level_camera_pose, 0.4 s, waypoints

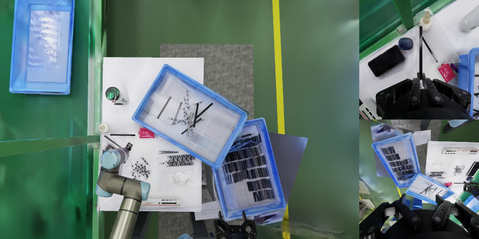R 203 888 -329, 2 88 48, -100 1 2, 88. L -283 1218 -131, 0 100 0, 55 0 83, 9. Camera 1323, 0 100 4, 100 0 0
R551722168502588548400501502088 L429804217500600500555500583009

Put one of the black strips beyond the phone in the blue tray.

L433797221498600501565500576000
